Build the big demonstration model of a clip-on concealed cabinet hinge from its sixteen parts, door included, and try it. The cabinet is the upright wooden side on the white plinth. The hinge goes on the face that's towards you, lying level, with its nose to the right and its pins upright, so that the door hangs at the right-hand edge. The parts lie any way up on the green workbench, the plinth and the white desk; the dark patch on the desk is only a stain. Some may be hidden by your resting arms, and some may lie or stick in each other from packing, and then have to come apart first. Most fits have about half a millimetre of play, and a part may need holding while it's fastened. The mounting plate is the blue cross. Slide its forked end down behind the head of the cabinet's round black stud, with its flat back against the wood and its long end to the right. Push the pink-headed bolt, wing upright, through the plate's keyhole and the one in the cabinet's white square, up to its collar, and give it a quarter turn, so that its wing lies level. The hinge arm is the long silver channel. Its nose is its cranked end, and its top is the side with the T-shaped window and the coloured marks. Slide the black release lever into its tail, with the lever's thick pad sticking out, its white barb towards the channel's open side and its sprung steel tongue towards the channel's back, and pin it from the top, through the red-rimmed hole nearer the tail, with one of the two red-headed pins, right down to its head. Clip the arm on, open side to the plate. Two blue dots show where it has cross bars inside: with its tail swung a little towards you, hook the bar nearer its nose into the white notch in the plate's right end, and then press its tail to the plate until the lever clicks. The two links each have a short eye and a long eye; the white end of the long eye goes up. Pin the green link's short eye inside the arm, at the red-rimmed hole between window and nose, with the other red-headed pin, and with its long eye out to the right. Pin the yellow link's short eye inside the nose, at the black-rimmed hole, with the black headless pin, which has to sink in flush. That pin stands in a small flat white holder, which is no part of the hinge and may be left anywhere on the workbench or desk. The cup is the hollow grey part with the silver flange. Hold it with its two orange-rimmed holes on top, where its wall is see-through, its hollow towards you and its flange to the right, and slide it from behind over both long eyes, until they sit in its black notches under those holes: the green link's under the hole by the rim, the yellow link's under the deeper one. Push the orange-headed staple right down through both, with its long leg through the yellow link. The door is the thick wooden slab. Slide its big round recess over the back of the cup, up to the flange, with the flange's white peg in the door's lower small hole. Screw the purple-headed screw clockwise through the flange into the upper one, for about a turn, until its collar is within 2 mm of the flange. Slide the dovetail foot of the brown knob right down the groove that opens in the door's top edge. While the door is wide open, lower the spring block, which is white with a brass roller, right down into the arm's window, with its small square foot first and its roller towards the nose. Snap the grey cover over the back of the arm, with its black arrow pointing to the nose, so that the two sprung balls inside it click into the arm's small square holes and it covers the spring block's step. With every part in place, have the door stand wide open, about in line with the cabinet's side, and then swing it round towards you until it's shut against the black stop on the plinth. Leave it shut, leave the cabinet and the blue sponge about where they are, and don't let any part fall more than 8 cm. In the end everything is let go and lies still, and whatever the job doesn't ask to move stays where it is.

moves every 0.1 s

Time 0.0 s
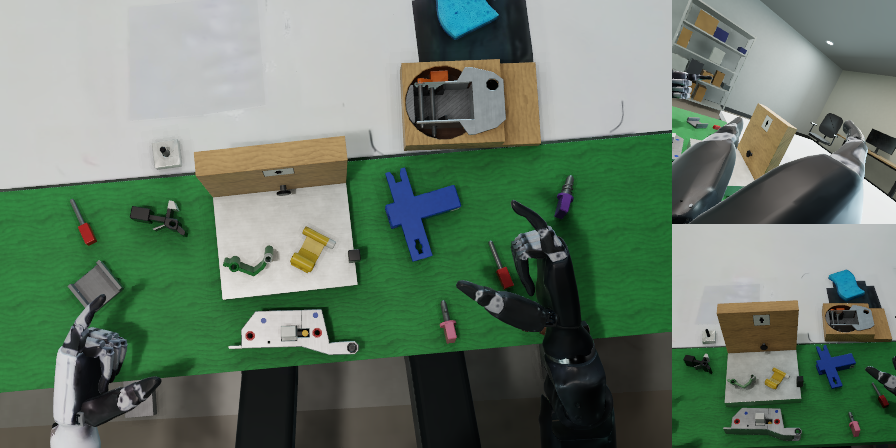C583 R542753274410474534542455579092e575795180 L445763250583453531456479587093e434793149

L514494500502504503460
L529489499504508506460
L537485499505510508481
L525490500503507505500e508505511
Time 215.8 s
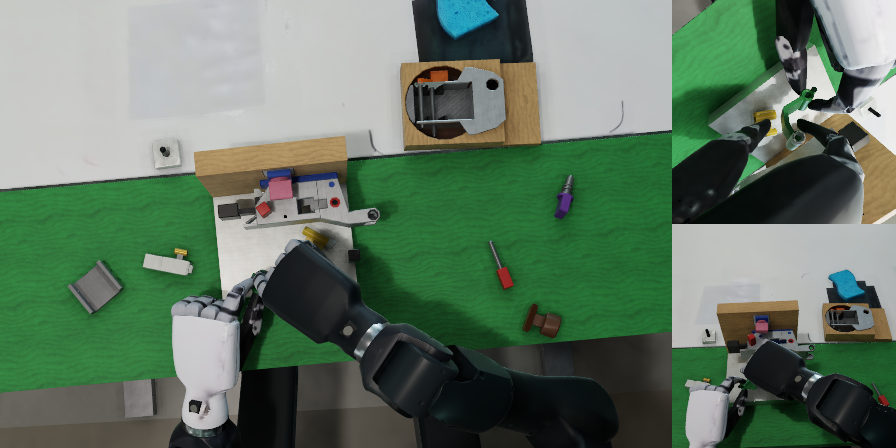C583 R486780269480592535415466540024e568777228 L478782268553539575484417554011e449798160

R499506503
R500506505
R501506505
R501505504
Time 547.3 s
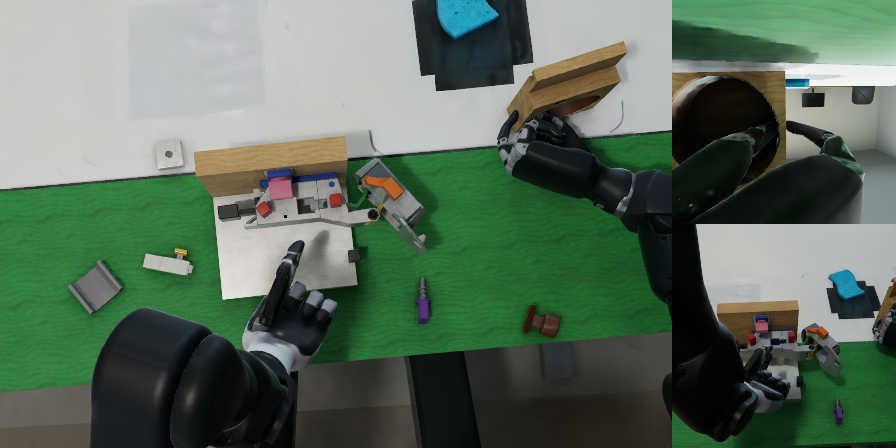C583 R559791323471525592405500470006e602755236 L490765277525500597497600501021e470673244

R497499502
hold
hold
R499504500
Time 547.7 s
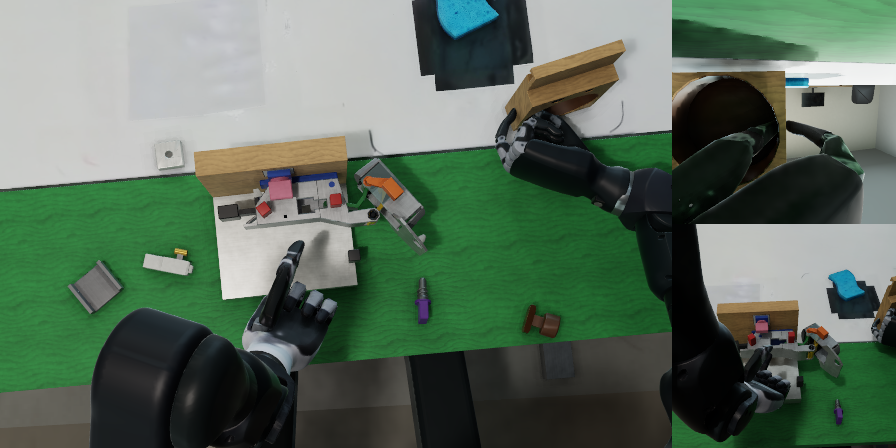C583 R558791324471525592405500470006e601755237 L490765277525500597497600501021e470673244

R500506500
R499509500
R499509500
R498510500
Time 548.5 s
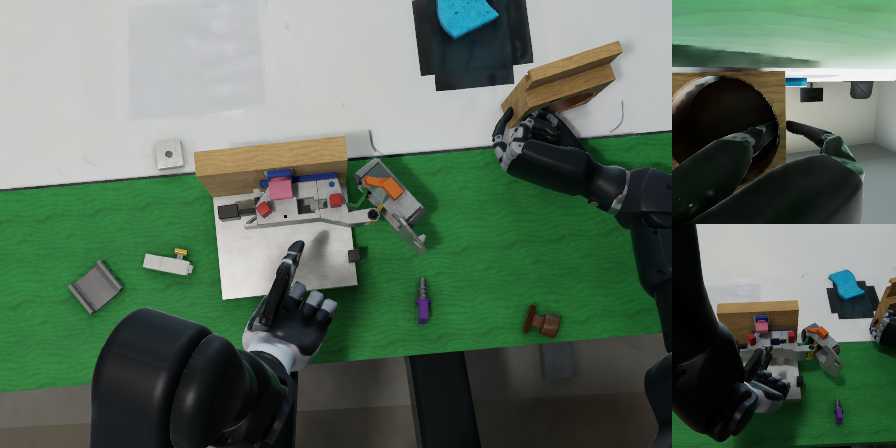C583 R557792324470522593405499469006e598756238 L490765277525500597497600501021e470673244

R502504499
R502504499
R502504499
R502504499
R502503499
R501505500498501499499
R501506501497501499499
R501506500497500499499
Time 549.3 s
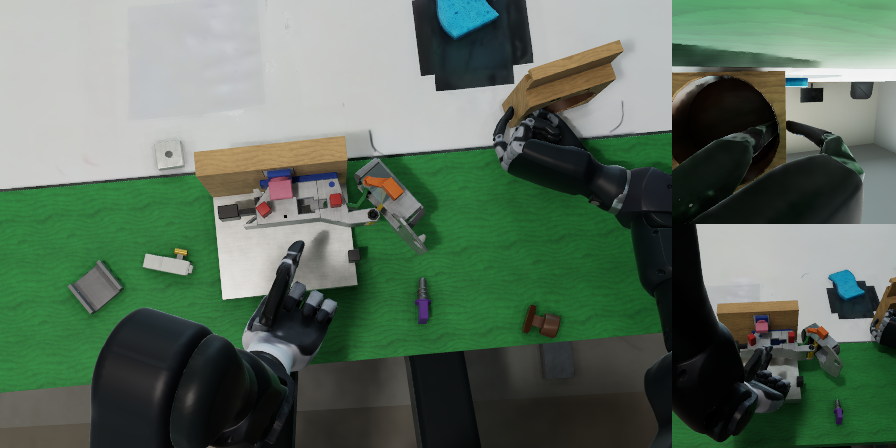C583 R558792325470523593405499470006e598756238 L490765277525500597497600501021e470673244

R501504500
R501504499
R501504499
R501504499
R501505499
R501504499
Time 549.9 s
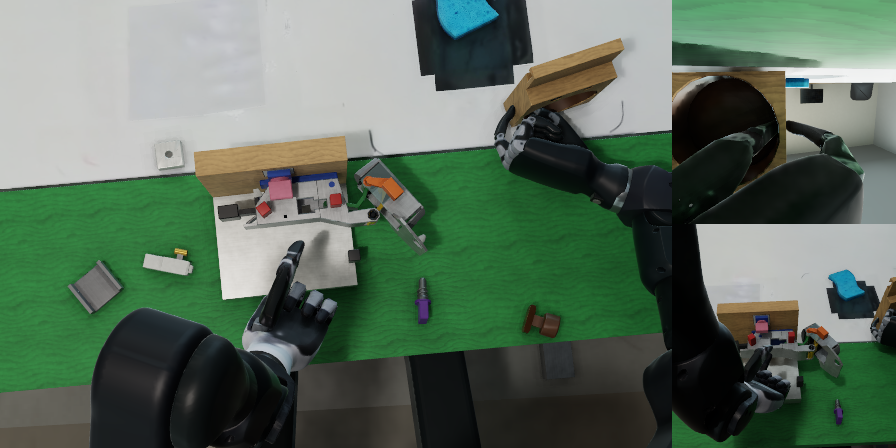C583 R558792325470523593405500469006e597755239 L490765277525500597497600501021e470673244

R501504499
R501504499
R501504499
R501505499
R501504499
R501503499
R501504499
R501504499
R501504499
R501503499
R501504499
R501504499
R501504499
R501504499
R501504499
R501504499
R501504499
R501504499
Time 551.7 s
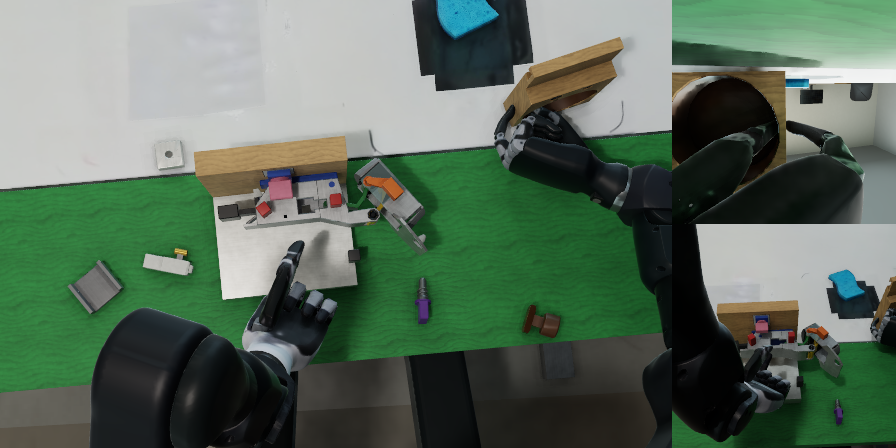C583 R558792325470523593405500469006e597755239 L490765277525500597497600501021e470673244

R501503499499501500526
R500503498499500500526
R501502499499500500515
R501501499499500500505
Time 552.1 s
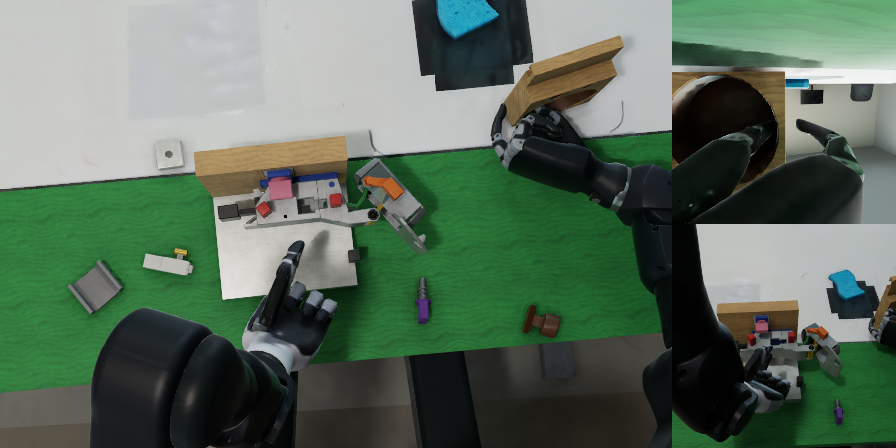C583 R558792325470524593405500470021e597755239 L490765277525500597497600501021e470673244

hold
hold
hold
hold
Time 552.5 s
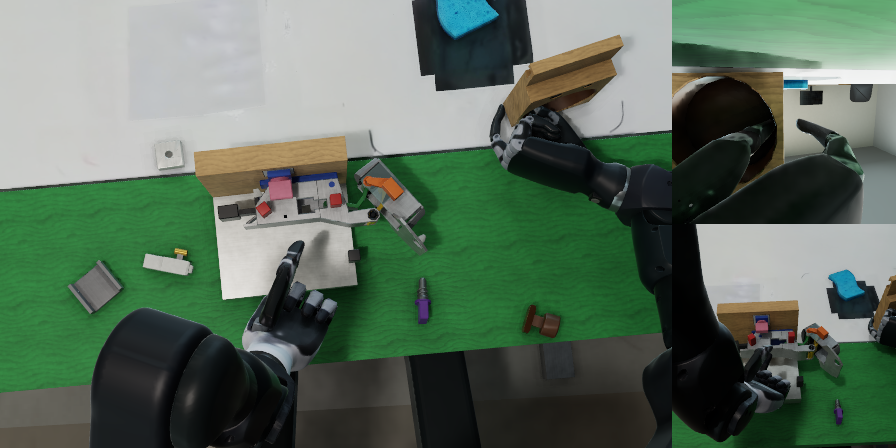C583 R558792325470524592405499469021e598755239 L490765277525500597497600501021e470673244

hold
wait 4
R505500491
R510499481499500499500
R515498474499500499516
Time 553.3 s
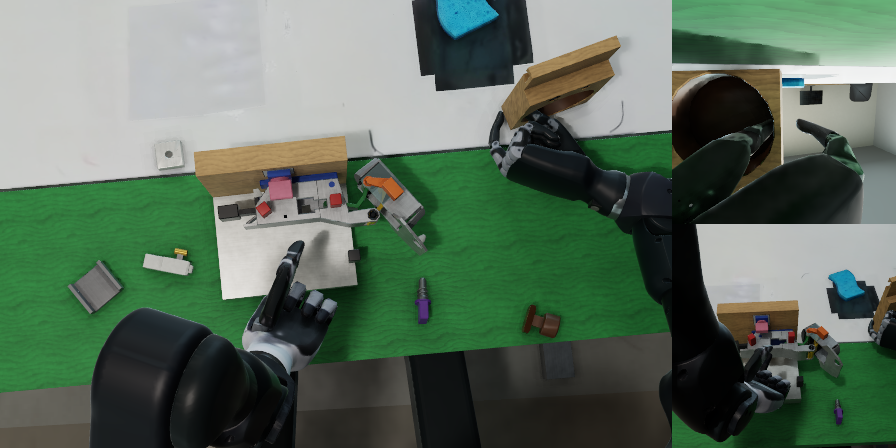C583 R557791321470524592405499469025e603755235 L490765277525500597497600501021e470673244

R519497473499500499516
R519493479494506502510
R516489485489511504500
R513483488487512505500
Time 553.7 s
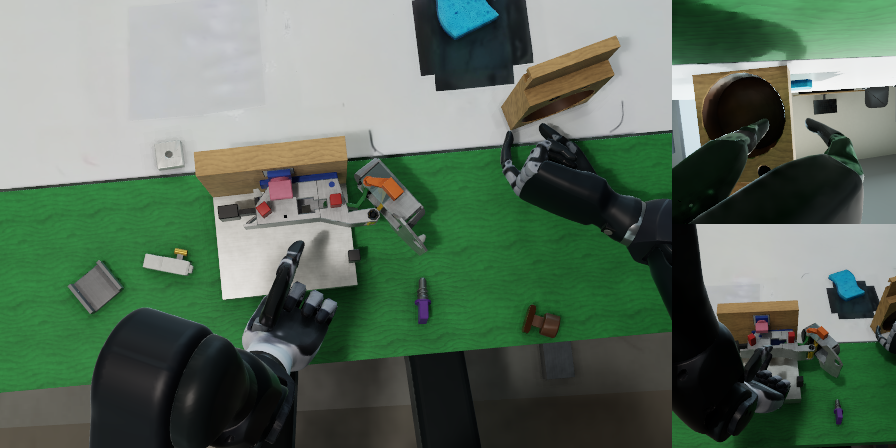C583 R562788315478533592402491480035e615754226 L490765277525500597497600501021e470673244

R512480491487512505500
R511479493488512505500
R510479494488512505500
R509479496488512505500
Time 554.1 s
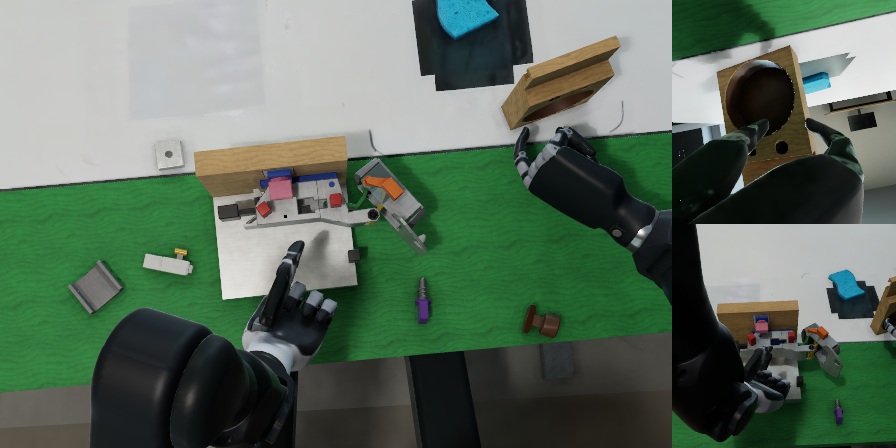C583 R565780313491549587402480501035e622749222 L490765277525500597497600501021e470673244

R508478498488512505500
R507477499488512505500e511477502
R506476500489512505500e510473505
R508470506491513505500
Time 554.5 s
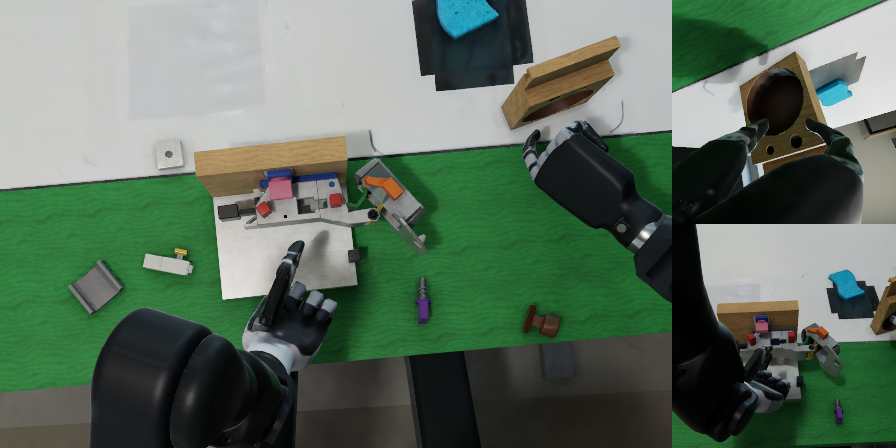C583 R568776311501567575406475523035e625743222 L490765277525500597497600501021e470673244

R509463511492513506500
R506470509490512506500
R504474508490512505500e500477512
R502475509490512505500e498476514
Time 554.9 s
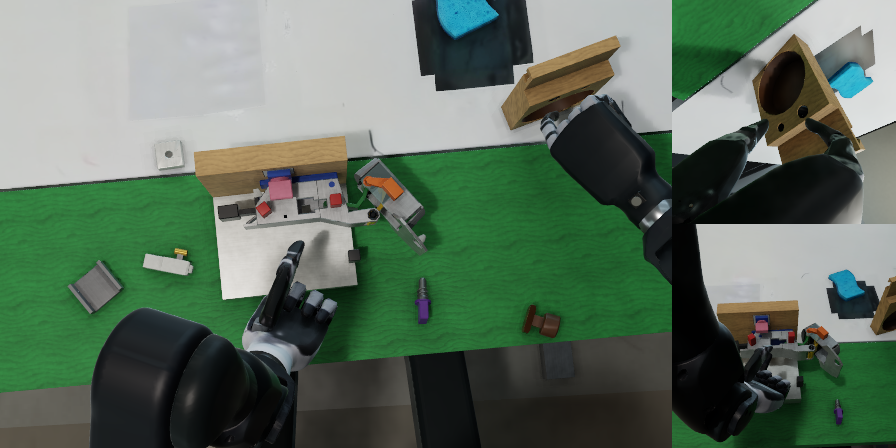C583 R570769313507579560414474544035e626737225 L490765277525500597497600501021e470673244

R504470513491513506500
R503467516492514507500
R502473515491514506500
R500478515490513506500
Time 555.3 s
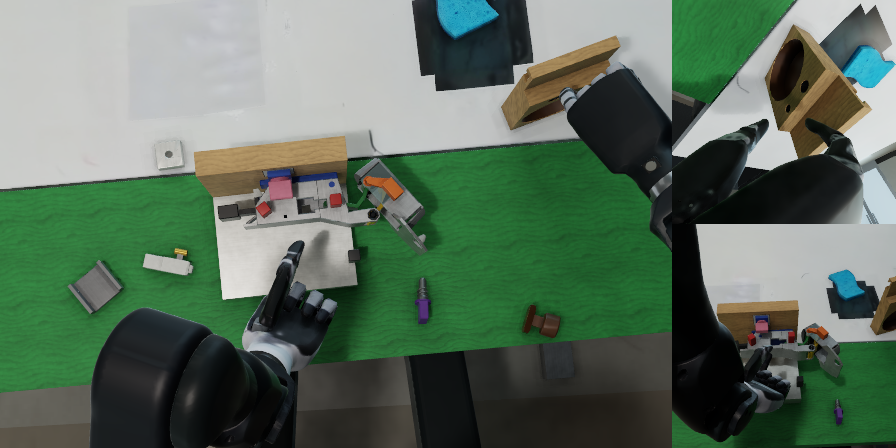C583 R573761316512589544427478564035e623731230 L490765277525500597497600501021e470673244

R497480516489513507500
R496482517489513508500
R495483518490513508500
R494486518490513507500
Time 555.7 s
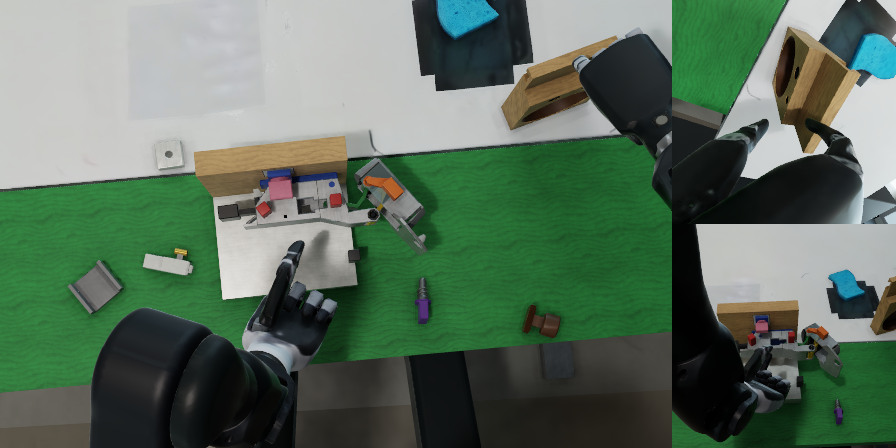C583 R575758321510596526442485580035e617727237 L490765277525500597497600501021e470673244

R493488518489513507500
R491491519490512507500
R490493518491511507500
R489495514493508506500
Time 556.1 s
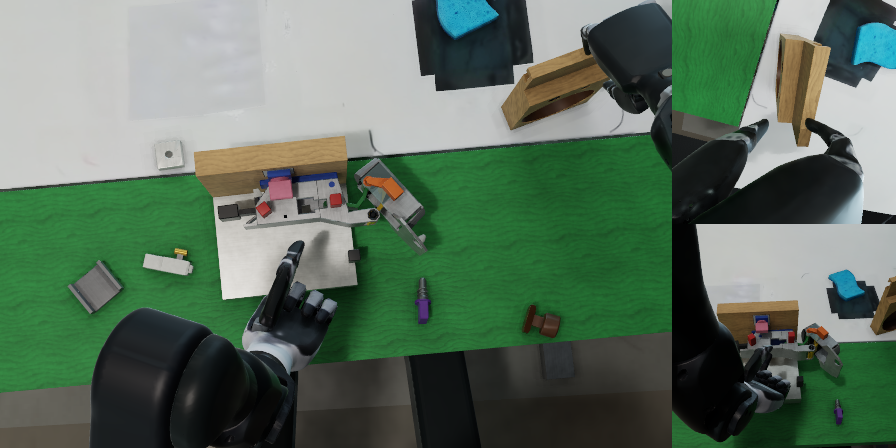C583 R574756326505599510457493590035e609724244 L490765277525500597497600501021e470673244

R490497511495506504500
R492499510495506503500
R493500509495506504500
R493500509495506504500
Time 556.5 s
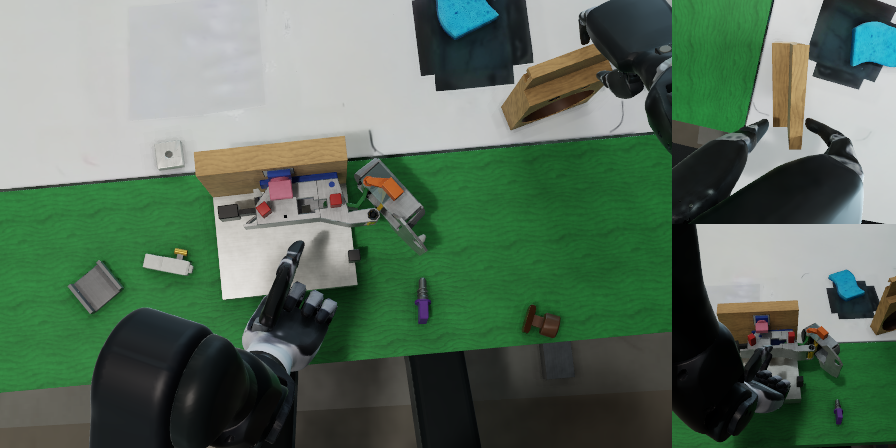C583 R573757329502600502464499593035e604723248 L490765277525500597497600501021e470673244

R493500509496505503500
R494499506498503502500
R494498503
R496498501
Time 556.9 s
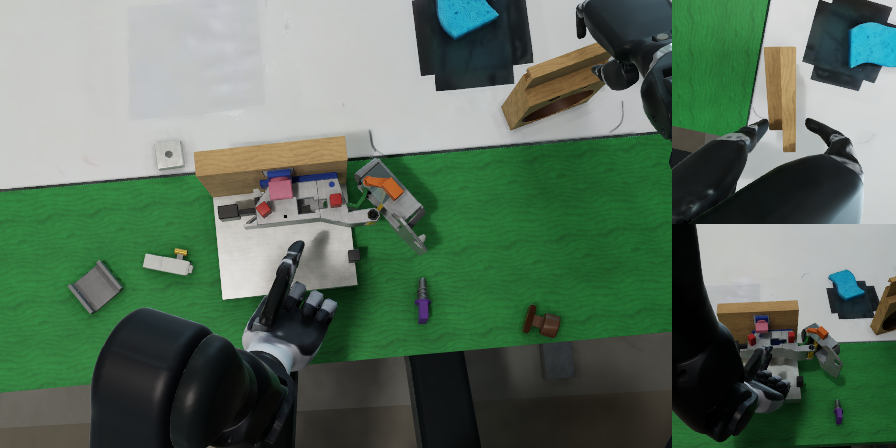C583 R572757330500600499467501594035e601722250 L490765277525500597497600501021e470673244

R498499501
R498499501
R498499501
R498499501
R498499501
R498499501
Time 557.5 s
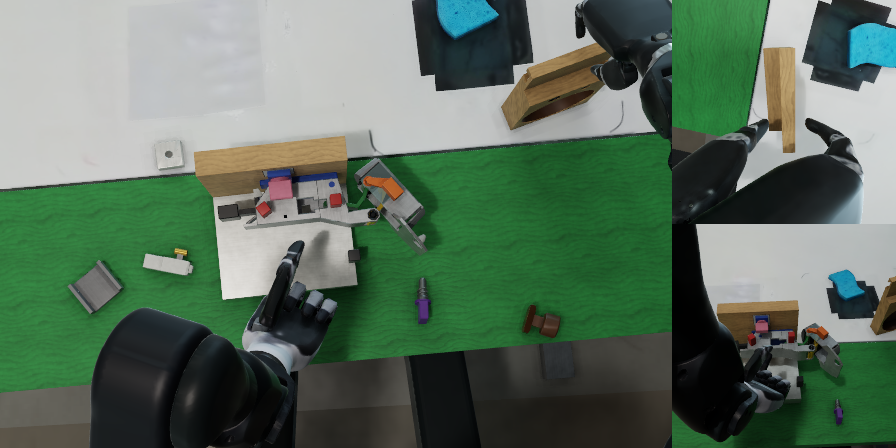C583 R572757331500600499468501595035e601722250 L490765277525500597497600501021e470673244

hold
hold
hold
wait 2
R494506499500498500500
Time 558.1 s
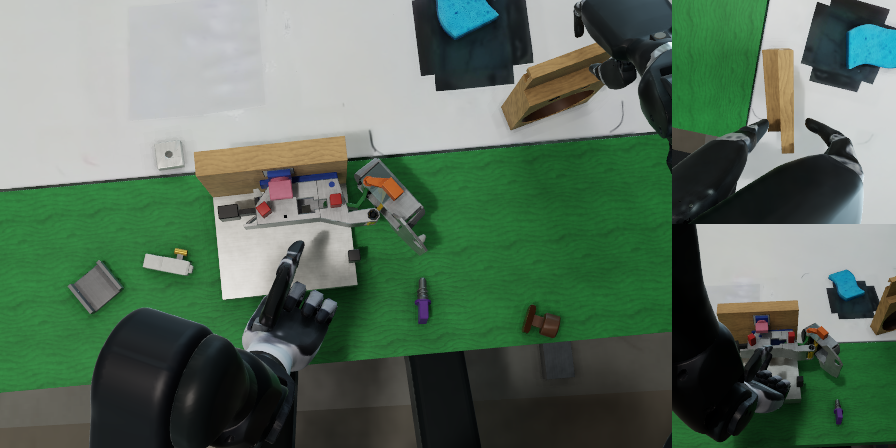C583 R572756331499600499468500595035e600722250 L490765277525500597497600501021e470673244

R488511499500497500500
R486512498500496500500
R491515498500497499500
R497515499
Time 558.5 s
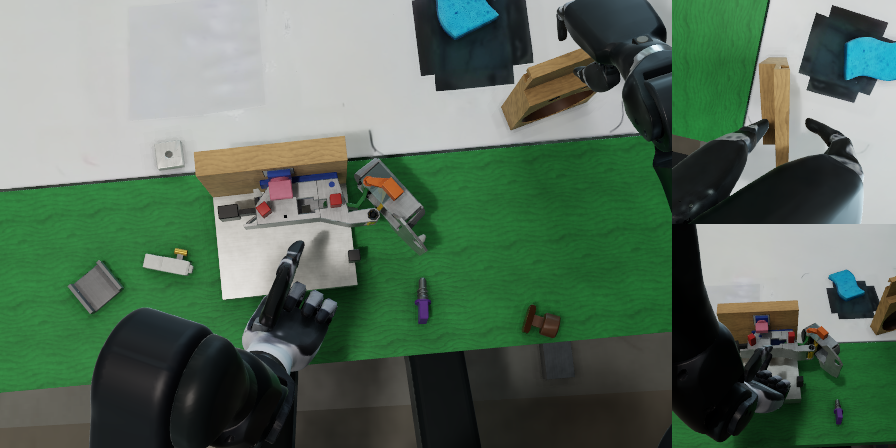C583 R568760331499600500465500594035e599724250 L490765277525500597497600501021e470673244

R500514499
R501510499
R501509500
R501509500
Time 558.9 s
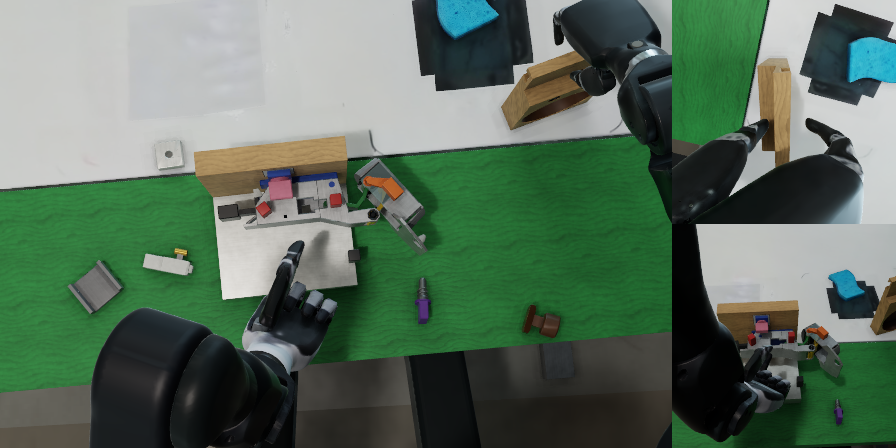C583 R567763330499600500465500594035e599725250 L490765277525500597497600501021e470673244

R500510500
R501511500
R501509500
R501506499
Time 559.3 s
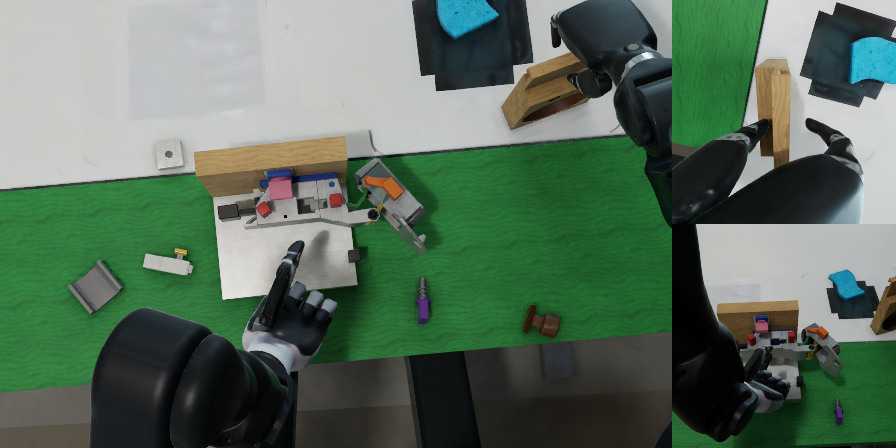C583 R567765330499600499465500594035e599727250 L490765277525500597497600501021e470673244

R501503499
R501502500
hold
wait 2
R500500501
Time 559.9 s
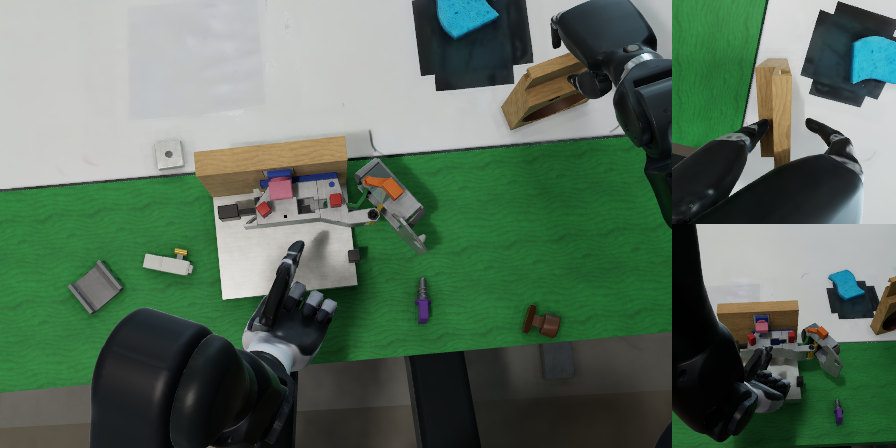C583 R568766330499600499465500594035e599727250 L490765277525500597497600501021e470673244

R500499501
hold
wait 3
R500500500500500500461
R500500500500500500461
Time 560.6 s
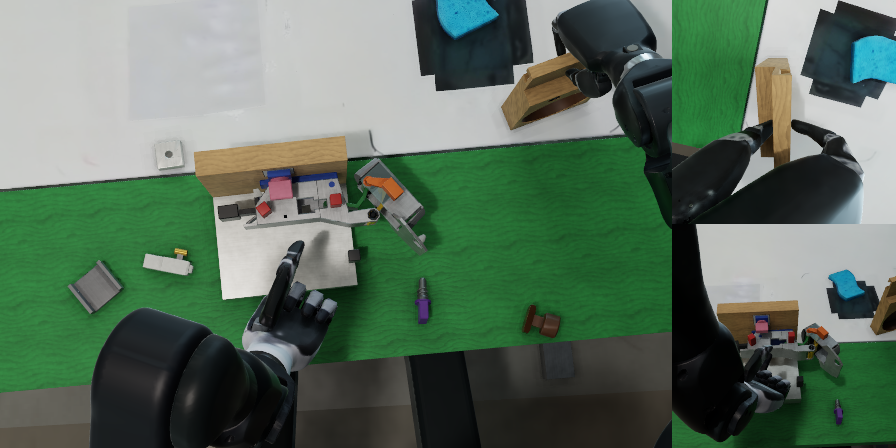C583 R568766330499600499465500594014e599727250 L490765277525500597497600501021e470673244

R500500500500500500487
R500500500500500500492
R500500500500500500492
R499500500500500500492
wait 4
R500495500
R500490500
R500486500
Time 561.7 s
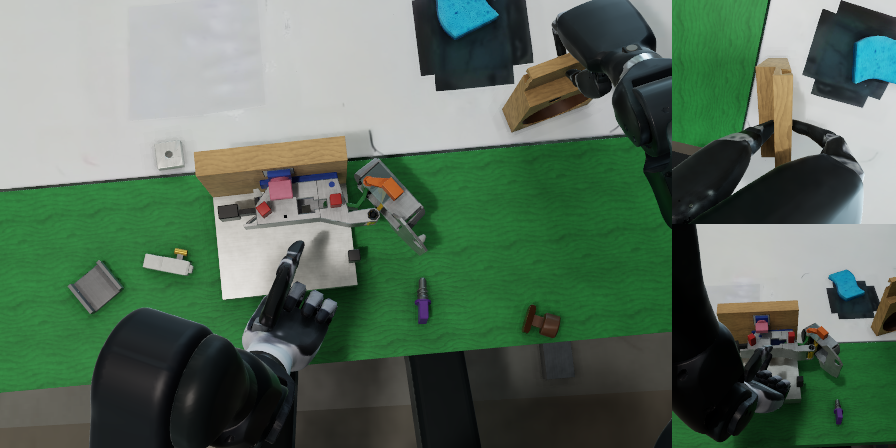C583 R568766330500600498465502594013e599727250 L490765277525500597497600501021e470673244

R500483501
R499485502
R500489502
R501493502
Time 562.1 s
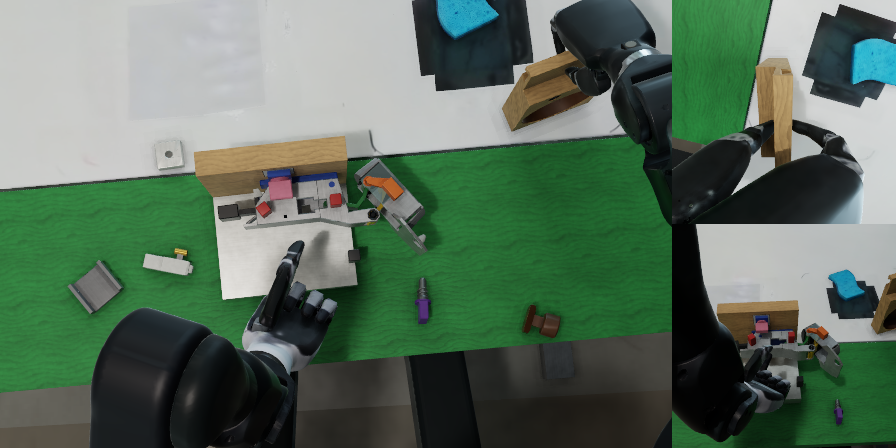C583 R567763330501600498464502593013e598725250 L490765277525500597497600501021e470673244

R502494501
R501494501
R502494501
R501494501
R501494501
R501494501
R501494501
R501494501
R501495501
R500497501
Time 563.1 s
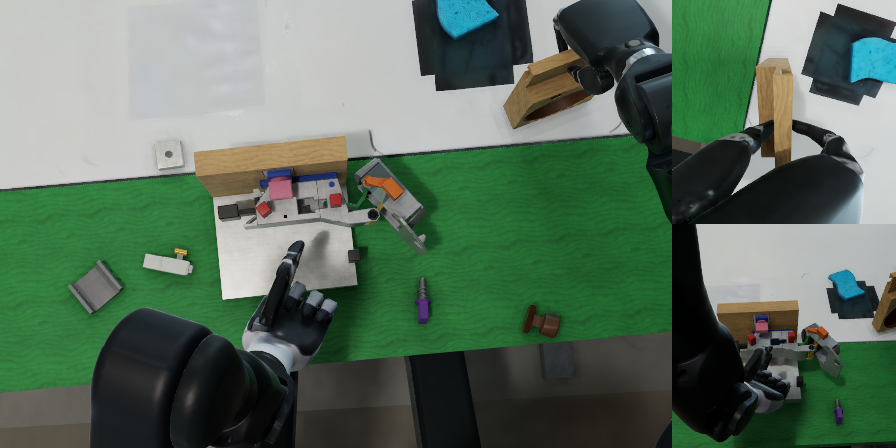C583 R567762330500600499464501593013e599725250 L490765277525500597497600501021e470673244

hold
hold
hold
R501498498501502506491 L513507500501504496480
R503495496502504511491 L526514500502508492480
